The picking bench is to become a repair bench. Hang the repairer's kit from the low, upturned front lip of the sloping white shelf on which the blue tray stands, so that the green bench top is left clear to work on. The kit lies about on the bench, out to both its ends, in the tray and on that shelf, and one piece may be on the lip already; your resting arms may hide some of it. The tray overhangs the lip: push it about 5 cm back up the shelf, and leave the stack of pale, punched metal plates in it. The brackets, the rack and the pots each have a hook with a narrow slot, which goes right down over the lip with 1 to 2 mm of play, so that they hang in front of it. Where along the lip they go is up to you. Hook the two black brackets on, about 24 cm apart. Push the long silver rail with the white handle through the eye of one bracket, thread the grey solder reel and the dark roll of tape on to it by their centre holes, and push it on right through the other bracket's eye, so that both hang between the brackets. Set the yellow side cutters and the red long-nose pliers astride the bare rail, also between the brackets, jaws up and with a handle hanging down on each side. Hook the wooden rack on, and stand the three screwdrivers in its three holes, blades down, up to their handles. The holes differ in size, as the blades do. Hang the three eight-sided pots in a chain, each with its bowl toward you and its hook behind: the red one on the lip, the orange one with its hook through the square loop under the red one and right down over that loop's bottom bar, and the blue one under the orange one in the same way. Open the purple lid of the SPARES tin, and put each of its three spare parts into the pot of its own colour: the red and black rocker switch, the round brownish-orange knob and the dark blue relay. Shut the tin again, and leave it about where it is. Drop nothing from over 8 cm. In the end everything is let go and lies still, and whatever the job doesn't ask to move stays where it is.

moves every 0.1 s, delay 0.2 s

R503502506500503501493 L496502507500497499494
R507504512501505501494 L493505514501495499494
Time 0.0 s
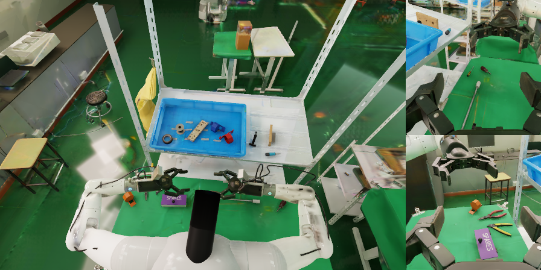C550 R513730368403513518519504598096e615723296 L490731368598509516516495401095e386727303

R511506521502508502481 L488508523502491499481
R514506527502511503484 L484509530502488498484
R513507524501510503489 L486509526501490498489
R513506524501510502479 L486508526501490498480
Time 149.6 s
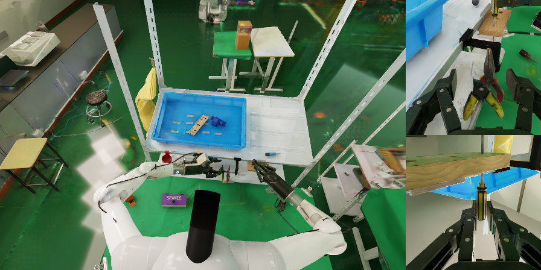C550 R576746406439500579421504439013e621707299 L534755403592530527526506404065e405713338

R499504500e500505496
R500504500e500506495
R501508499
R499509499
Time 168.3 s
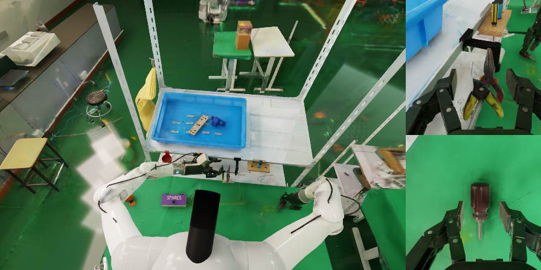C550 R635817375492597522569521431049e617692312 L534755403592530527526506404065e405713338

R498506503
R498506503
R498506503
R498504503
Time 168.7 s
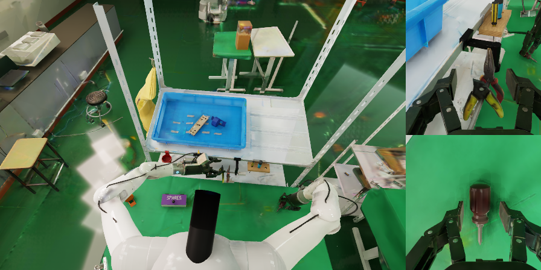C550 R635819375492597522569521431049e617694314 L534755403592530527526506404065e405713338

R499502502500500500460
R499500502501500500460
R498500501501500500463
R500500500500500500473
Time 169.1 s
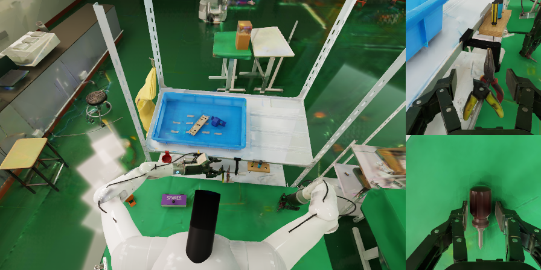C550 R634821376492597522569521431028e616696314 L534755403592530527526506404065e405713338

R501500500500499500473
R500500500500500500472
hold
hold
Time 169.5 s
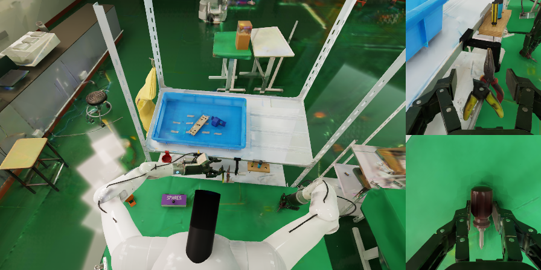C550 R635821376492597522569521431028e616695314 L534755403592530527526506404065e405713338

hold
hold
R500494499
R500488498
R500479496502500502490
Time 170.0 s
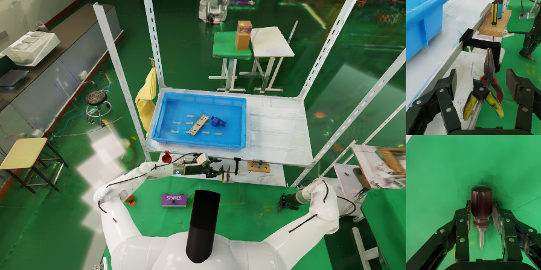C550 R634820376492597522569521431028e617694313 L534755403592530527526506404065e405713338

R500473493503501504490
R498473492507504509490
R494476494512506514490
R493479492516509518490
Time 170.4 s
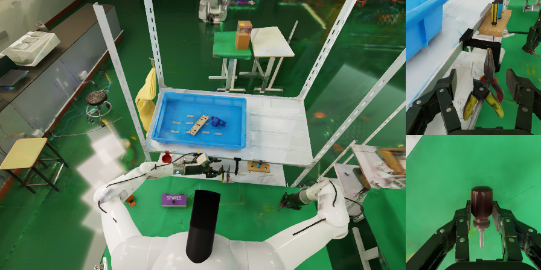C550 R633810374486595527567529432028e621691304 L534755403592530527526506404065e405713338

R493481492518510520490
R494481493520511519490
R492484494518511517490
R498488495512508510490
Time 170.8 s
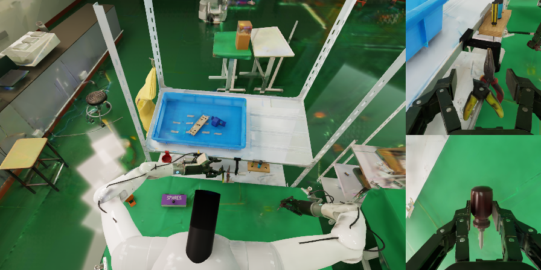C550 R629803371468578553548562438029e626694288 L534755403592530527526506404065e405713338

R498488497513507509490
R499489500511505506490
R498489496513508508490
R500477501523507503490
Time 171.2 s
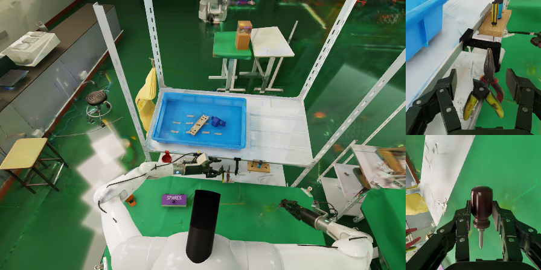C550 R627799369465563569534577446029e626701279 L534755403592530527526506404065e405713338

R505474499528507498490e492534471
R512467502530506487490
R516463504531506478490
R517458507530507474490
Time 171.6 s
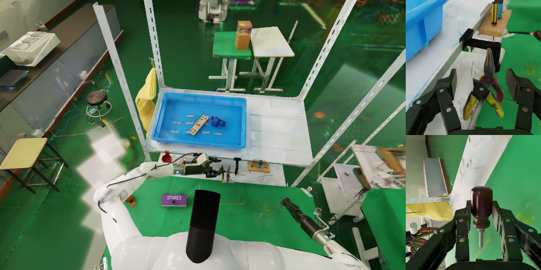C550 R628789369473535590539589477029e623711270 L534755403592530527526506404065e405713338

R514457507528508473490
R501453513524503476490
R490449518521498478490
R479443523518493478490
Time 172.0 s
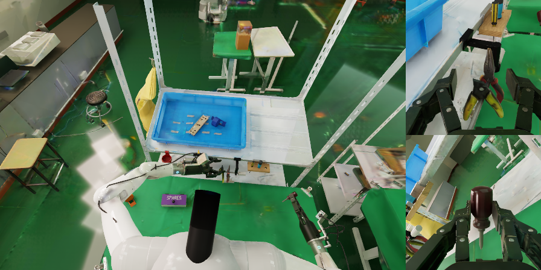C550 R632770373488505599572569505028e619720264 L534755403592530527526506404065e405713338

R471442525516490479490e504495510
R470439527517490479490e504495513
R470441527517491478490
R465454529515493480490
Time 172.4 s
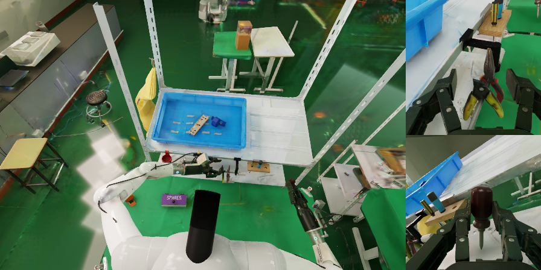C550 R622747383475487596588539528028e619721269 L534755403592530527526506404065e405713338

R463466531513496481490
R459492533507499483490
R459506535503501485490
R467512527501501490490e499503501
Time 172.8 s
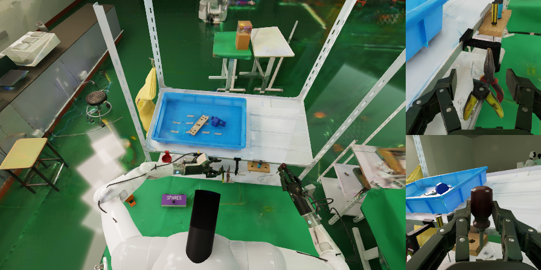C550 R606733396464481591592506538028e620719274 L534755403592530527526506404065e405713338

R479508519501501494490e497506500
R491505509500501497490
R497501503
R502498501
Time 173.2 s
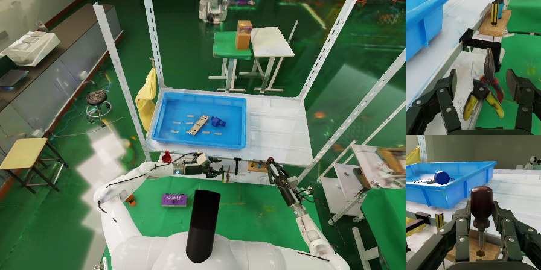C550 R596738405463484592593496537028e620719275 L534755403592530527526506404065e405713338

R502498501
R502498500
R502498500
R502498501
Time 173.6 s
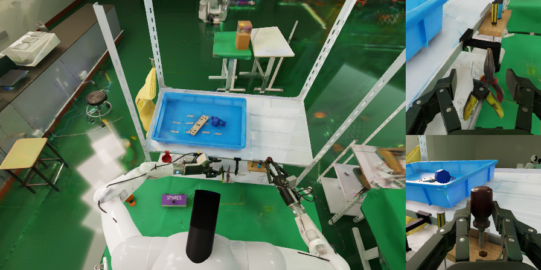C550 R596737405463485592593496537028e620719275 L534755403592530527526506404065e405713338

R502498501
R502498501
R502498501
R502498501
R502498500
R502498500
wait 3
R501502500
R501504499499500499490
R500509499498499499490
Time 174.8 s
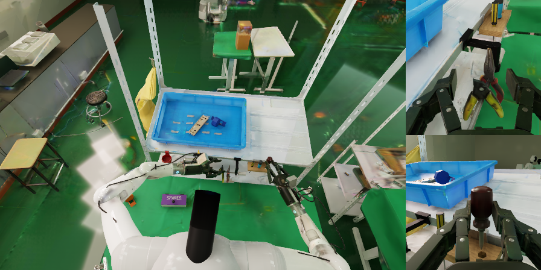C550 R597737405463484592593496536028e620719275 L534755403592530527526506404065e405713338

R500513499
R499510499
R497509499
R498509500
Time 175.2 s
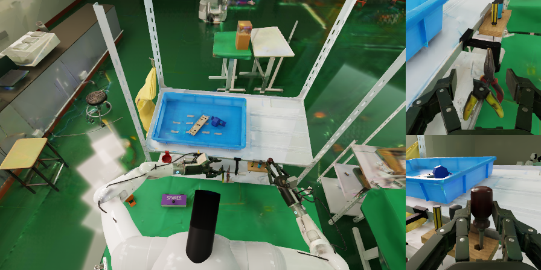C550 R597741405463486592593495537028e620720276 L534755403592530527526506404065e405713338

R497510500
R497508500
R498506500
R498506500
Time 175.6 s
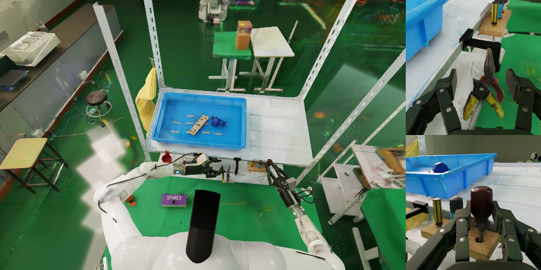C550 R597744405463486592593495537028e618723277 L534755403592530527526506404065e405713338

R498507500
R498506500
R498503500
R498502500
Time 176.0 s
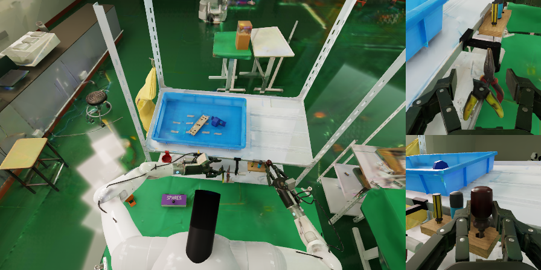C550 R597745405463486592593495537028e617725278 L534755403592530527526506404065e405713338

R498502500
R498501500
R498501499
R499501499
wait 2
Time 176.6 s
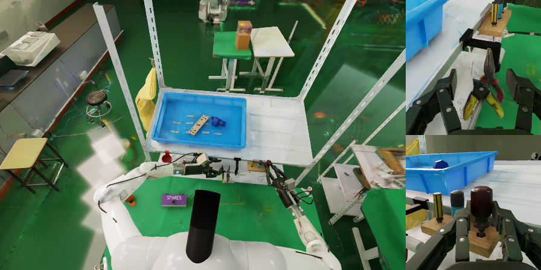C550 R597745405463486592593496537028e617725278 L534755403592530527526506404065e405713338

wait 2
R499503500
R499504500
R498506500
R499507500
R499506500
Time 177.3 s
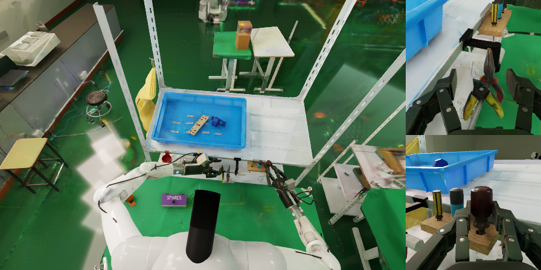C550 R597747405463486592593495537028e616726279 L534755403592530527526506404065e405713338

R499504501
R499505501
R499503500
R499502500
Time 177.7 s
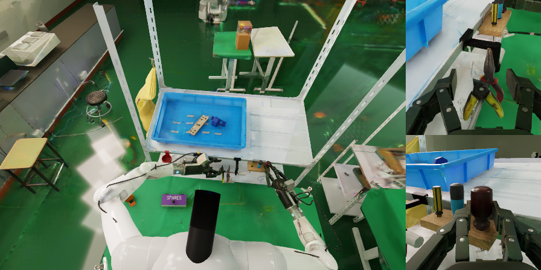C550 R597748405463486592593495537028e615728280 L534755403592530527526506404065e405713338

hold
hold
R499500500499500500514 L491496498498500500507
R499500500499500500505 L481492496495500501507
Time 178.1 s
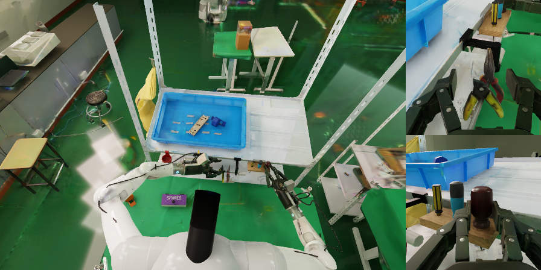C550 R597749405463486592593495537028e615728280 L534755403592530527526506404065e404712337

R500500500500500500509 L462483494491499503514
L447476492488499504510
R501498499 L438473492486497506508
R501497497 L436474490484495507500
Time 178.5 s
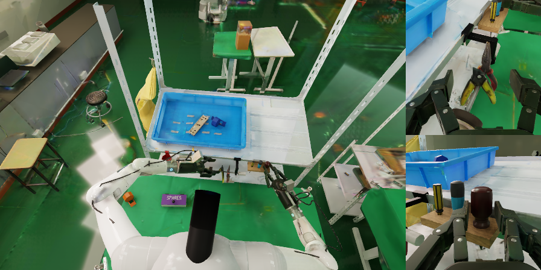C550 R597749405463487592593496537037e616727279 L521749400590537523527494404079e398702335

R504491491 L434484489482491509500
R506486486 L432495490480488511500
R509484483 L431510489479486513500
R509483482 L432517490478483513500e496477491
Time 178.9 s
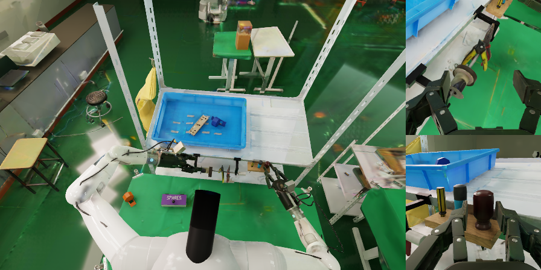C550 R598746401462487592593496538038e617724277 L494742397582554521541472413081e391686330

R508485486 L431523488477480513500e498481493
R506490491 L431522489477478513500
R503495496 L431522489478476513500
R501497499 L433522489479475513500
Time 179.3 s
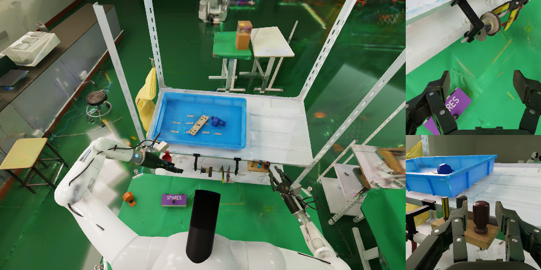C550 R600741395462487592593496538038e621718272 L466749393563575520569457442081e390676326

L433522488480473513500
L433522488481472513500
L436527489484472513500
L439533490485473512500
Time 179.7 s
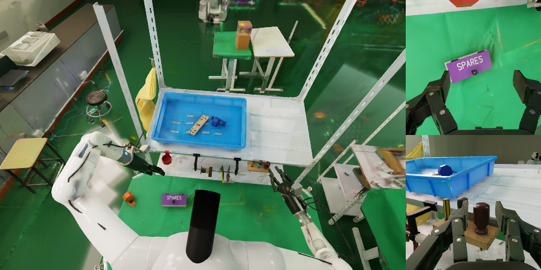C550 R600740395462487592593496538038e621717271 L439759390540590516591461488081e392669327

L444541490487476511500
L448549490488476511500
L451552490490478511500
L451552491491478510500
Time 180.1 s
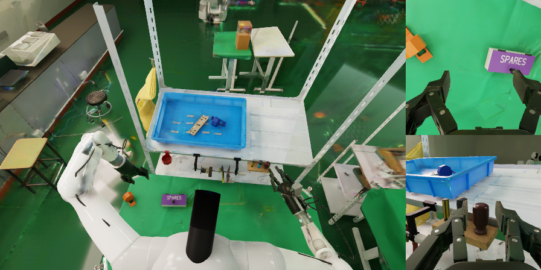C550 R600740395462487592593496537038e621717271 L416775387519598509593479531081e395671330

L453551491493480510500
L455549492495481510500
L467536494497487508500
L477524495498491506500
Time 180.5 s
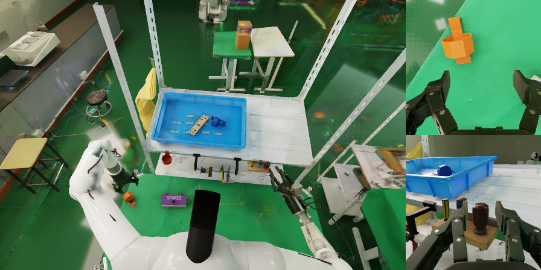C550 R600740395462487592593496537038e621717271 L397796385503600503581495559081e397678335

L490511499499496502500
L496503500
hold
L503500501
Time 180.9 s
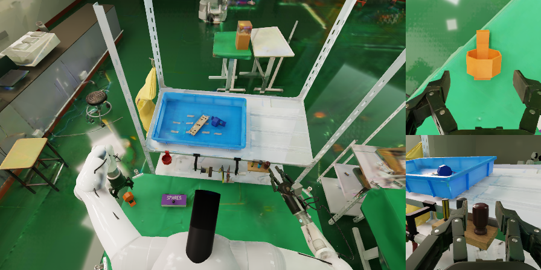C550 R600740395462487592593496537038e621717271 L390802384498600501576500565081e398683337

hold
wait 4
L501507500
L502513500
L503518500
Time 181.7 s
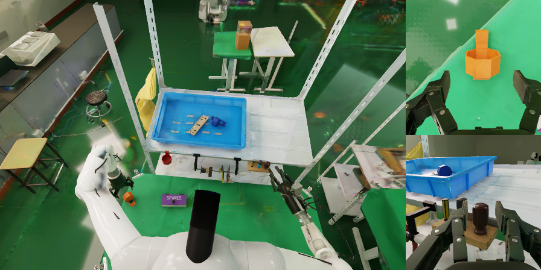C550 R600740395462487592593496537038e621717271 L391803384499600501576500565081e399684337

L504519501
L504518501
L502510501
L500508501
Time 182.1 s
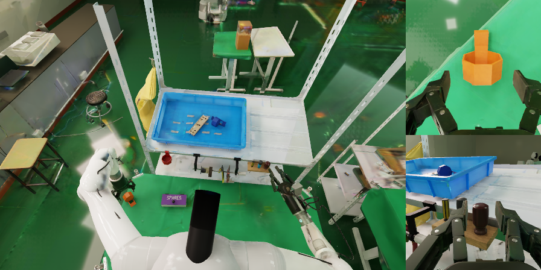C550 R600740395462487592593496537038e621717271 L392810384499600501576500565081e399687338

L500509501
L500509500
L500507501
L500506501
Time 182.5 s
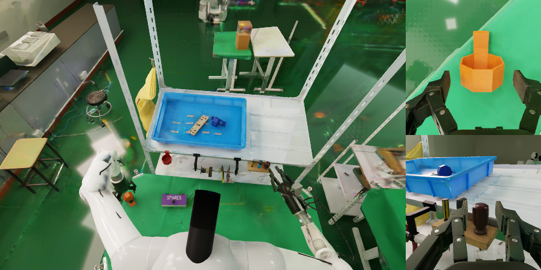C550 R600740395462487592593496537038e621717271 L393814384499600501576500565081e400689339

L500507501
L500507502
L500505501
L500502501500501500460
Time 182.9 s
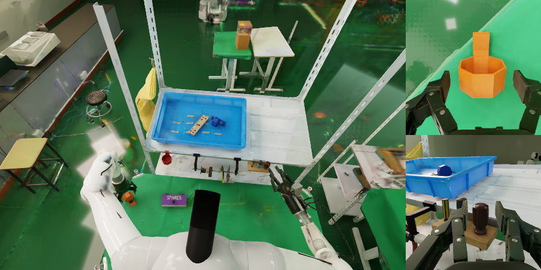C550 R600740395462487592593496537038e621717271 L392816384499600501576500565081e400691339

L500501501500501500460
L500500500500500500460
L500500500500500500460
L500500500500500500460
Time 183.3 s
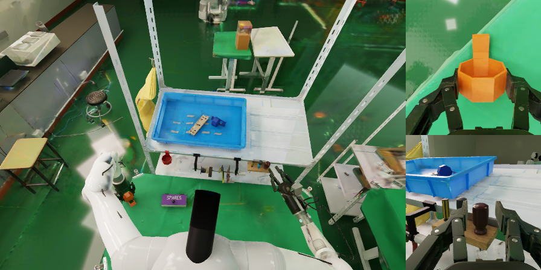C550 R600740395462487592593496537038e621717271 L392817385499600501577500564056e401692339

L500500500500500500460
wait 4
L500494499
L500489498
L501479498502502498490
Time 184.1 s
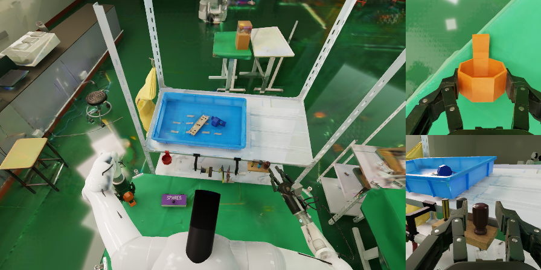C550 R600740395462487592593496537038e621717271 L393816384499600501577500564056e400690338

L503473498504504496490
L511475506511511490490
L520480512517518485490
L527483518525520482490
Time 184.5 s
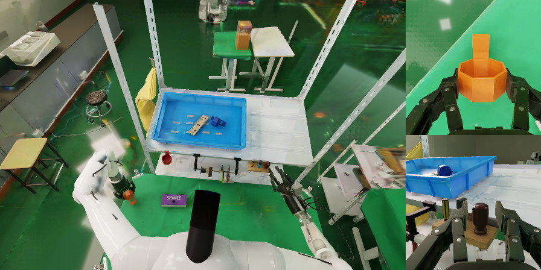C550 R600740395462487592593496537038e621717271 L397807385507599508582490556056e392687330

L532485522529521482490
L531487521532518485490
L530488519530513488490
L516492510520506493490
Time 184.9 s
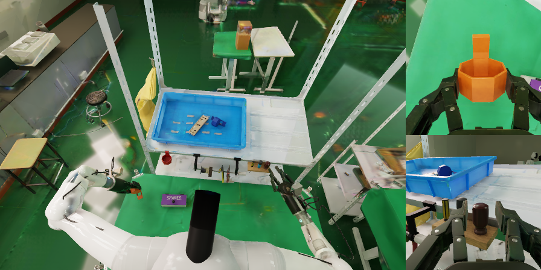C550 R600740395462487592593496537038e621717271 L411800392539584538588454513056e379692310

L516493511519503495490
L513494510517503497490
L516495507516502496490
L511494511517502498490
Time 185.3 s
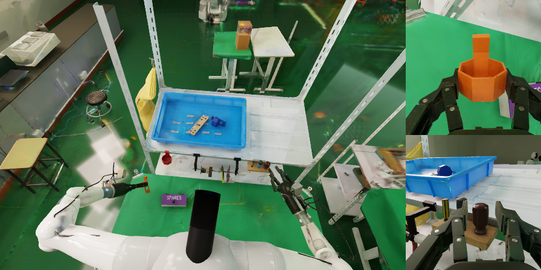C550 R600740395462487592593496537038e621717271 L419798396550566555584446488056e375699298

L518493513522499499490
L525490518530499501490
L533489519533496502490e512553481
L531489522535492504490e522569477
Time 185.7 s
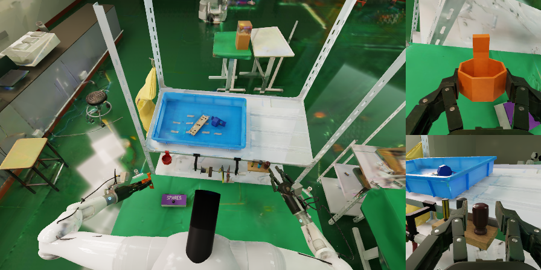C550 R600740395462487592593496537038e621717271 L426794401553547570583454468056e376708294

L530489522534487506490e531578471
L528490521532483507490e544585468
L528490520528479509490e556585465
L528491519523477509490e569581468
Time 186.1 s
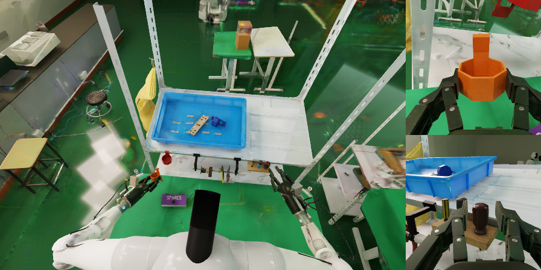C550 R600740395462487592593496537038e621717271 L439790409546519587587475459056e385728287

L527491518517477509490e577572472
L528492516512478507490e582560480
L521494512507484503490e564538490
L515496508503491500490
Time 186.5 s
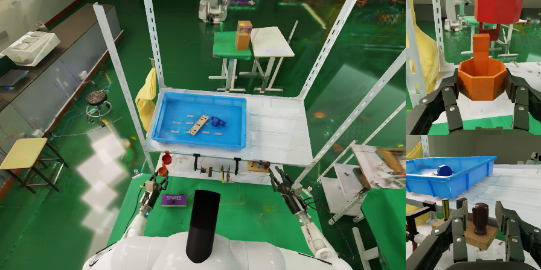C550 R600740395462487592593496537038e621717271 L449786416519499598598498481056e405752279

L504497504501496501490
L502498502
hold
hold
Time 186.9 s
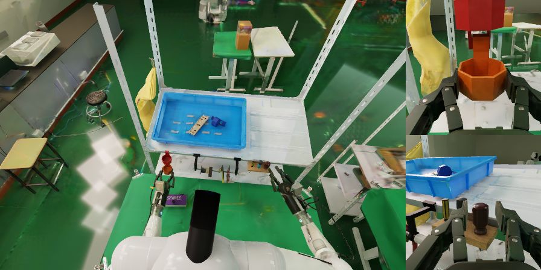C550 R600740395462487592593496537038e621717271 L453786418511496599599499489056e419760276

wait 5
L501498502
L501498504500499499490
L500497508
L502497510501499499490
L501496510
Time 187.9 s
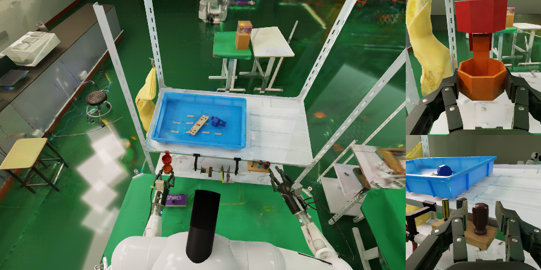C550 R600740395462487592593496537038e621717271 L453785420510497599599498489056e420760277

L502498509
L502499507
L502501506
L501504505
